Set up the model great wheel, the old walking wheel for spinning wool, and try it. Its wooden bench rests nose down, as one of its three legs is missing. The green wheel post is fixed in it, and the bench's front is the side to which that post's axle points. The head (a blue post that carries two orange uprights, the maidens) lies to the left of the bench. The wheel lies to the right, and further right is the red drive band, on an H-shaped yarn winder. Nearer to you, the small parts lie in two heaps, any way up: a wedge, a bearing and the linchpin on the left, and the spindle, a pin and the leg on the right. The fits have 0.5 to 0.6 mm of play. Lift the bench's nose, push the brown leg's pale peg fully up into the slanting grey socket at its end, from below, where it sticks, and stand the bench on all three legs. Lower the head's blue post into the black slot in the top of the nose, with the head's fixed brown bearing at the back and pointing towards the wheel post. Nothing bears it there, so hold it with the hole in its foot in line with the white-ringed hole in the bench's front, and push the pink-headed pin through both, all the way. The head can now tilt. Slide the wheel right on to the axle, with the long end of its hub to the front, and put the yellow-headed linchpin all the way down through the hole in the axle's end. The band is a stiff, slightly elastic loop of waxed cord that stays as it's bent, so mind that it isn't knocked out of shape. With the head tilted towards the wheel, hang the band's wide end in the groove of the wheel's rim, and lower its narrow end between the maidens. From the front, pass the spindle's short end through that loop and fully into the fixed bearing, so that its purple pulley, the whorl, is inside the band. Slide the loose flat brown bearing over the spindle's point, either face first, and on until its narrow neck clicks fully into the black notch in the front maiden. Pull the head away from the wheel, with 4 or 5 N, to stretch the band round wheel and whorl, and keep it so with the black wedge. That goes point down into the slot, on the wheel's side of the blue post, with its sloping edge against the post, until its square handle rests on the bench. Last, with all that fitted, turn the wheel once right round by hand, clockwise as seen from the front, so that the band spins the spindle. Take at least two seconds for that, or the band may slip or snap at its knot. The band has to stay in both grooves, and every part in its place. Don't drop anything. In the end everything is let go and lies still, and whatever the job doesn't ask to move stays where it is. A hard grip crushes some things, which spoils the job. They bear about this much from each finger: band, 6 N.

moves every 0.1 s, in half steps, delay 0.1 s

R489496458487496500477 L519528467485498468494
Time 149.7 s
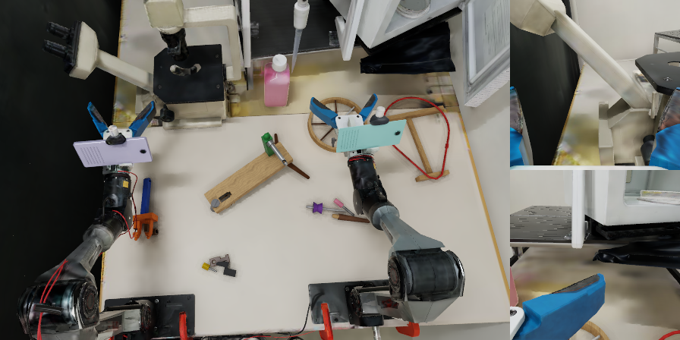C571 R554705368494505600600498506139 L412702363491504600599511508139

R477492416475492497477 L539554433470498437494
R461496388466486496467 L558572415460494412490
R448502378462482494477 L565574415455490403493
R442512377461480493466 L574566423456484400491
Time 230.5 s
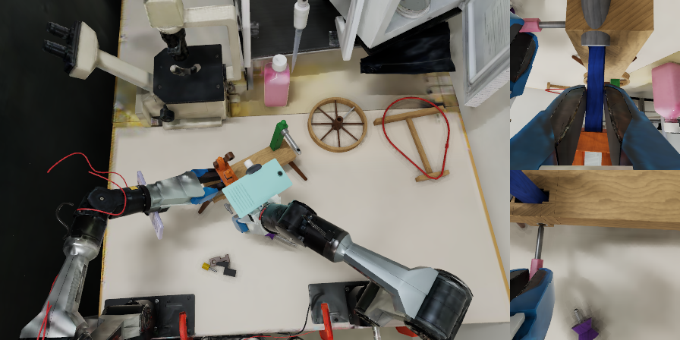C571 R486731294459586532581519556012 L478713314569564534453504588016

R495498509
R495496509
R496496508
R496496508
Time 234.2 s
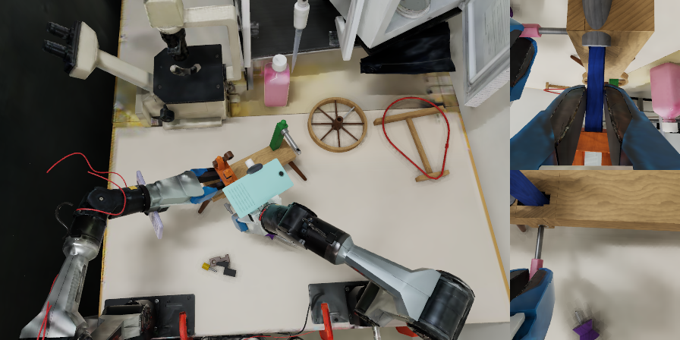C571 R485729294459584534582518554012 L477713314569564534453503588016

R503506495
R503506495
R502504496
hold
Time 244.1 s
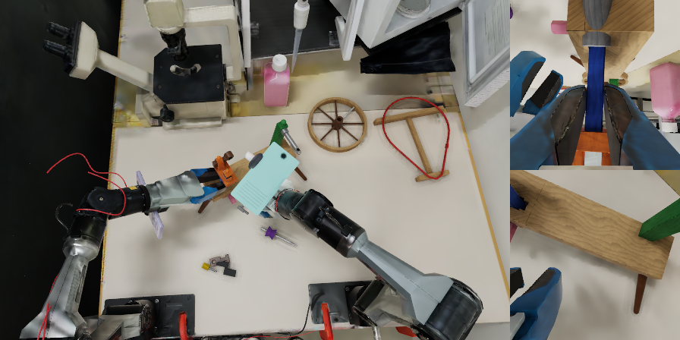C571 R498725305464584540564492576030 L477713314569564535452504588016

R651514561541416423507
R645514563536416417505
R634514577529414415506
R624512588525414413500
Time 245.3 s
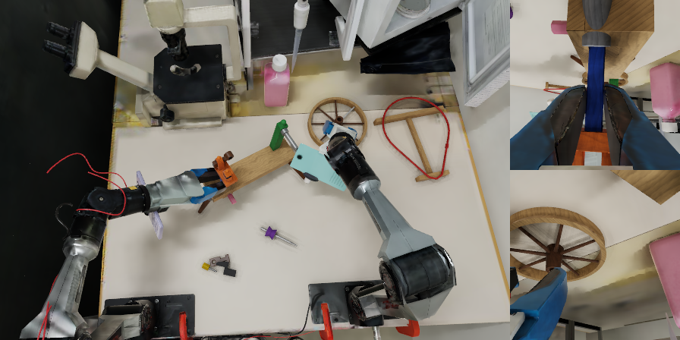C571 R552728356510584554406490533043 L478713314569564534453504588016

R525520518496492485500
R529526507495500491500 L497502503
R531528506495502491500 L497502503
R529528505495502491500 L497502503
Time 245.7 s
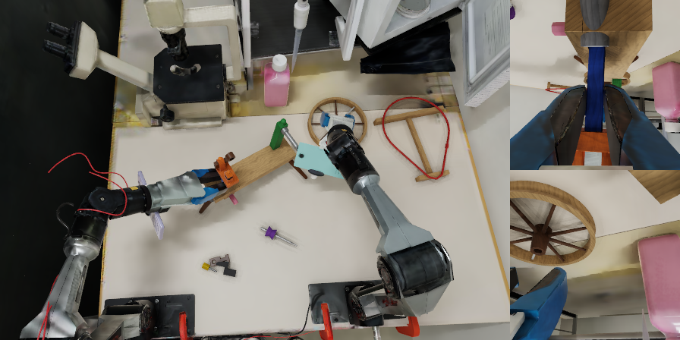C571 R551725360509582556403495523043 L478712314569564534453504588016

R529528505497502493500 L497502503
R529528505495502494500 L497500503
R529530505494502492500
R531530503494502492500
R531530503495502494500
R531530503495502494500
R531530503495504494500
R500500500500500500500
hold
R503504500
R506504501
R506504501
R506504501
R506504501
R504504502
R504504502
R506504501
R504504502
R503504500
R503504500
R503502500
R503502500
R503502500
R503502500
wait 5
R510498502494494499500
R518494506490488498500
R525494508486482496500
R526496507483480495500
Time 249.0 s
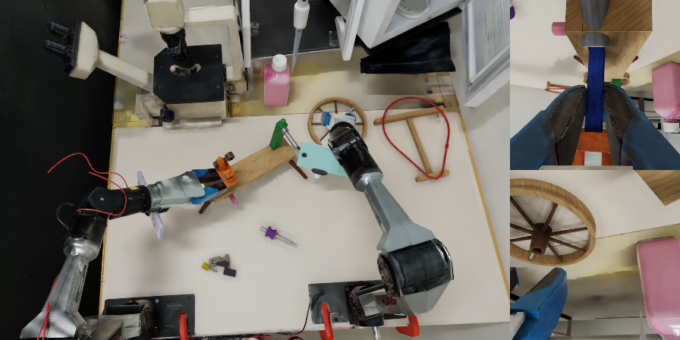C571 R552725361508584554402497519043 L478713314569564534453504588016

R515500506483478498500
R495500504486478501500
R485498504493480503500
R483500504494484502500
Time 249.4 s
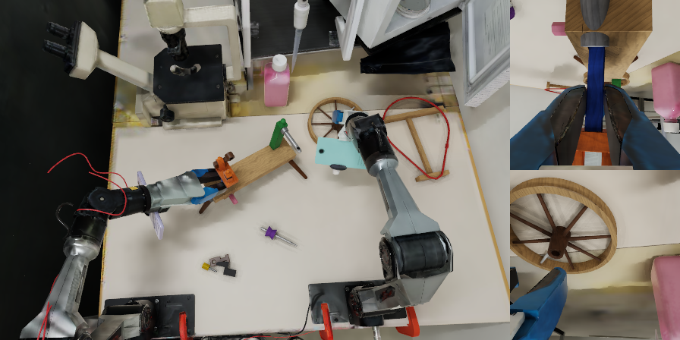C571 R559727362506588546401501512043 L478713314569564534453504588016

R483498504495486504500
R483498504495486504500
R484496505497486503500
R481494505498488504500
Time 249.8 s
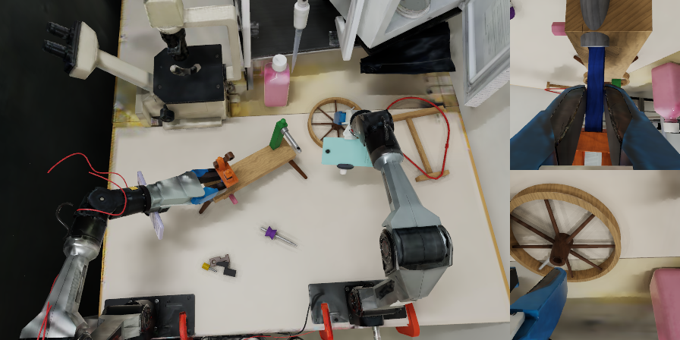C571 R561730362503591541400502504043 L478713314569564534453504588016

R477490506501492504500
R475486504503494503500
R473482504504496505500
R473482504504496505500
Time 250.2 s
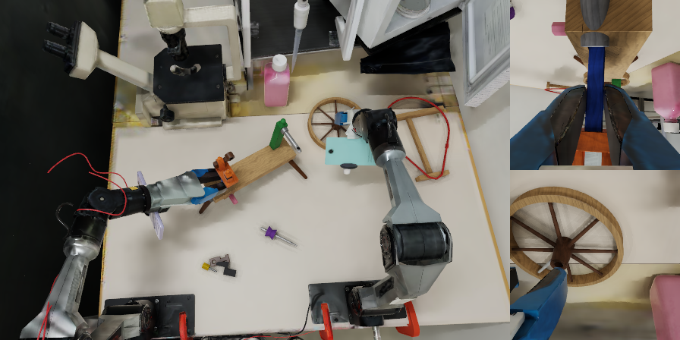C571 R562732362502592539400502502043 L478713314569564534453504588016

R473482504504496505500
R473482504504496505500
R475484504503496503500
R481486502
R487490500
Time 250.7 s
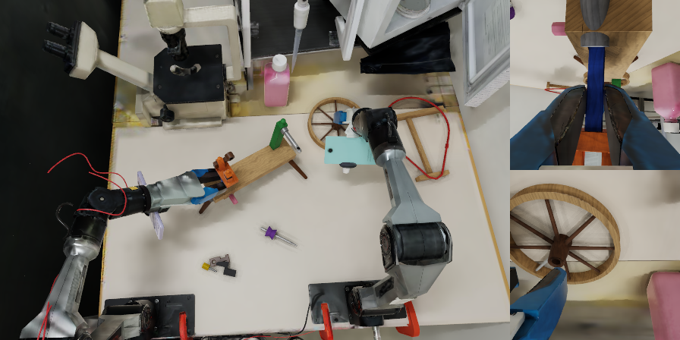C571 R560731363501592540400501501043 L478713314569564534453504588016

R494494499
R497496500
hold
hold
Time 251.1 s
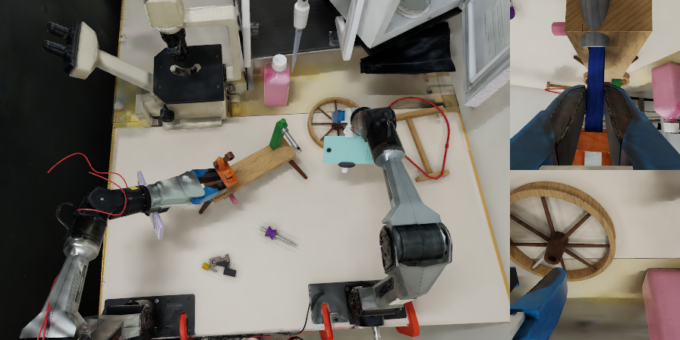C571 R559730363501591540400500500043 L478713314569564534453504588016

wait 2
R498520504
R495538509501500502500
R494546512
R494552512
R496548511
R498540510
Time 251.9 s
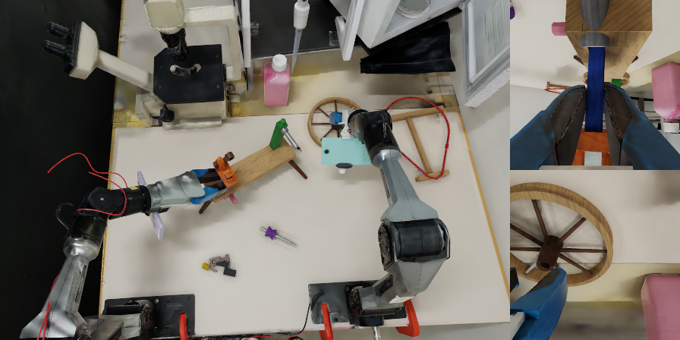C571 R558734364500591541400500500043 L478713314569564534453504588016

R499534508501500502500
R499528506
R499528506
R501530507
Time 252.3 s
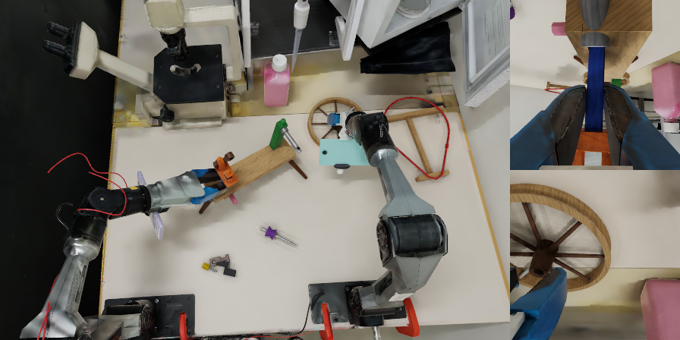C571 R557738366499591542400500499043 L478713314569564534453504588016

R499532508
R499530506
R501524504
R501520502
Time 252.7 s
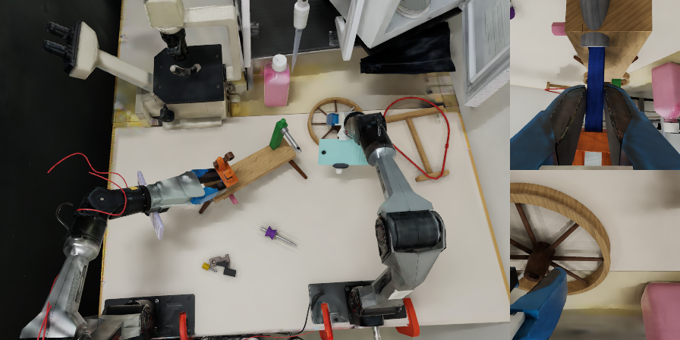C571 R557740367499591542400499499043 L478713314569564534453504588016

R500516500
R500514500
R500516500
R500516500
R500514500
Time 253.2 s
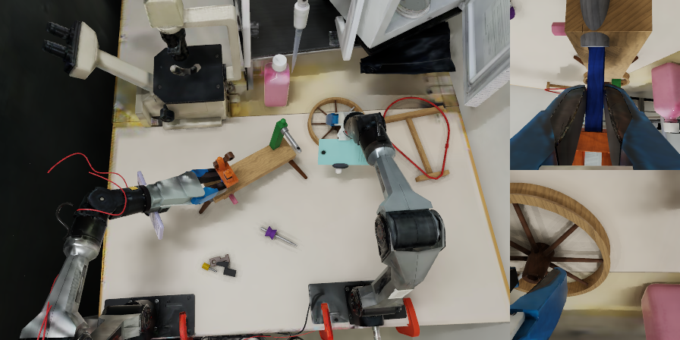C571 R557741367499591542400499499043 L478713314569564534453504588016

R499508498
hold
hold
R501500502500500500460
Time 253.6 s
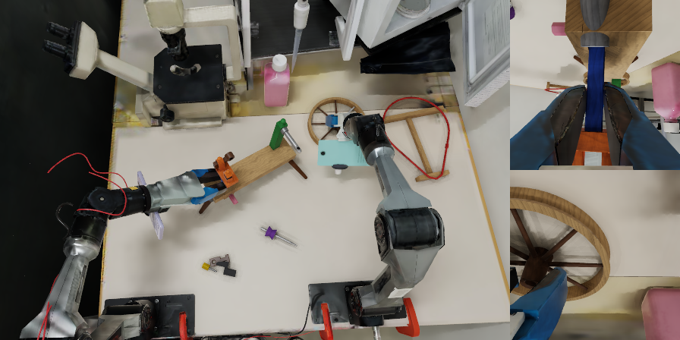C571 R557742367499591542400499499043 L478713314569564534453504588016

R500500500500500500460
R500500500500500500472
R500500500500500500478
R500500500500500500478
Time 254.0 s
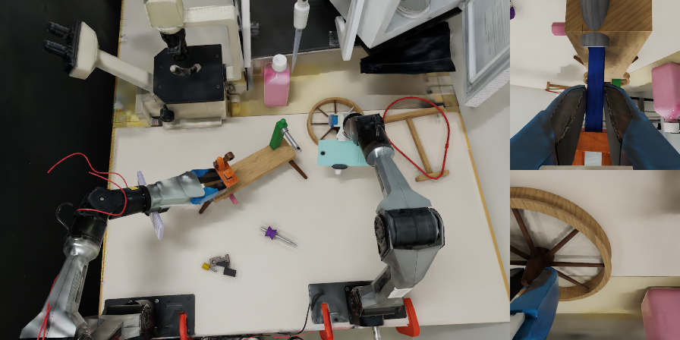C571 R557742367499591542400499499023 L478713314569564534453504588016

R500500500500500500478
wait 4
R502476499
R502454496500502500490
R510434471500520513490
R518416452501538527490
R525414429501560543490
R530426407498572552490
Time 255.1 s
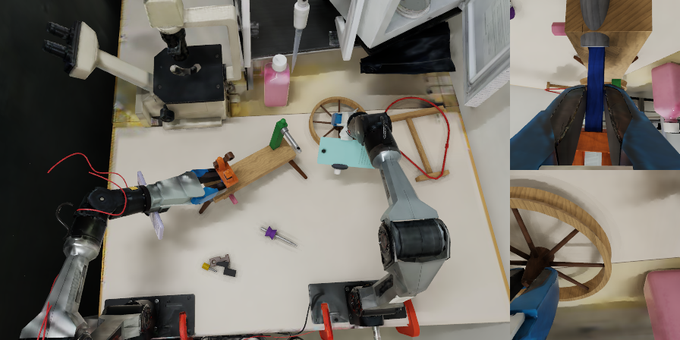C571 R558734362497591542401491511023 L478713314569564534453504588016

R522442393496578559490
R512448390496580562490
R497454394496578565490
R488456399495576568490
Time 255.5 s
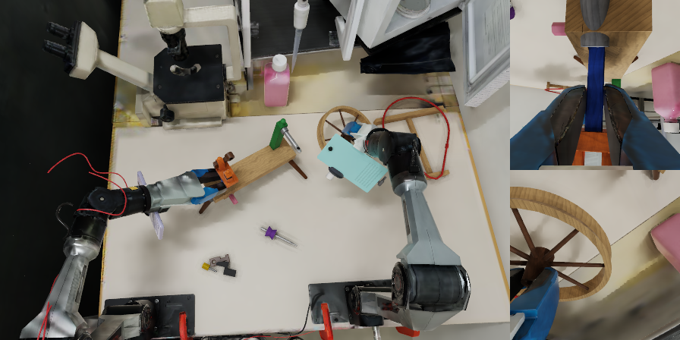C571 R561724346487589544422464551023 L478713314569564534453504588016

R473460406495574571490
R462462410493572572490
R449464418493568575490
R442464424493566577490
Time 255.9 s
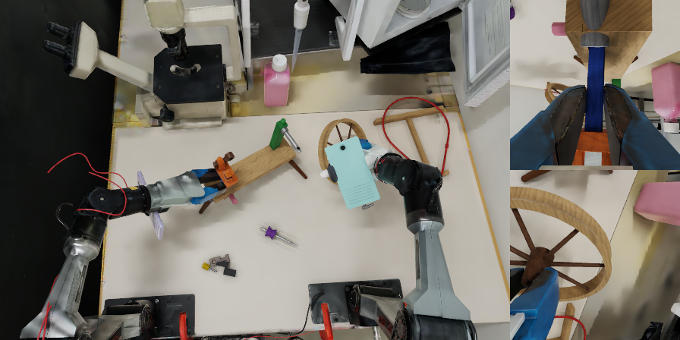C571 R557717331475583550469444577023 L478713314569564534453504588016

R433466433491564579490
R430466441491562582490
R427466451491558584490
R425464458491556584490
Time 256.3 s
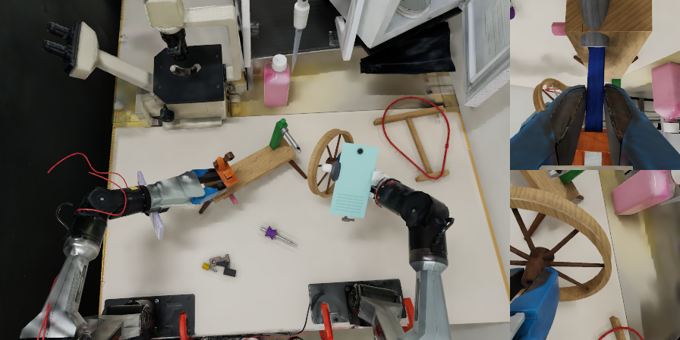C571 R547712320462571559524446581023 L478713314569564534453504588016

R427462469489554586490
R431460478490552587490
R443460492489552588490
R452462500489552588490
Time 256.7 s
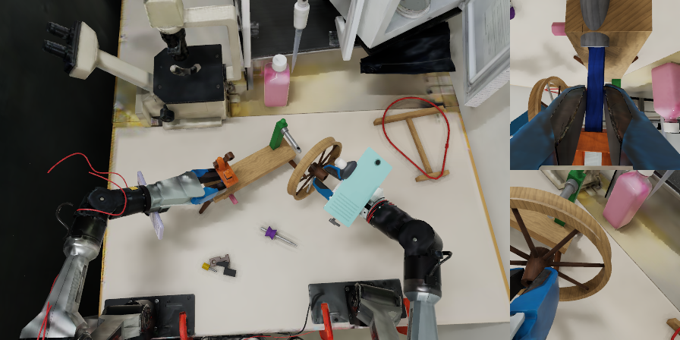C571 R535708314452555568567474569023 L478713314569564534453504588016

R471470505492536560490
R489478506498520532490
R495482504502506512490
R496486501
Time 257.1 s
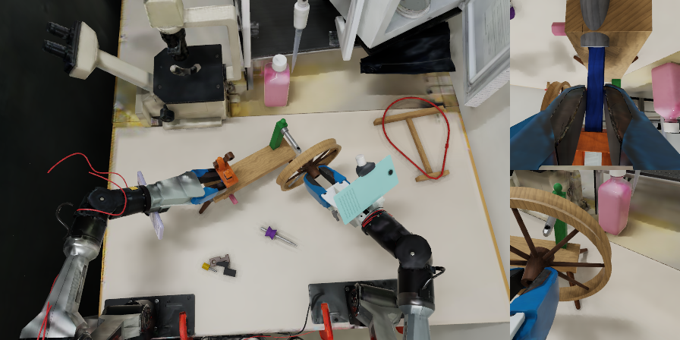C571 R531706315451544575584500554023 L478713314569564534453504588016

R494490499
R494490499
R494490499
R497494500
